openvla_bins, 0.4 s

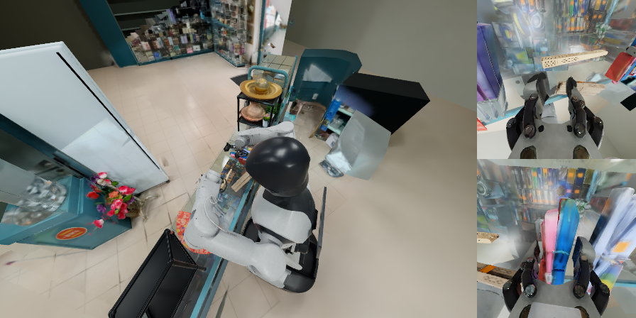R -8 -15 1277, -15 54 83, 35 -75 56, 68. L -127 190 1053, 10 29 95, 39 -89 23, 36. Camera 1041, -1 -60 -80

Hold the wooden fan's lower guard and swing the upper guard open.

127 108 99 128 128 127 145 128 128 128 128 128 128 77
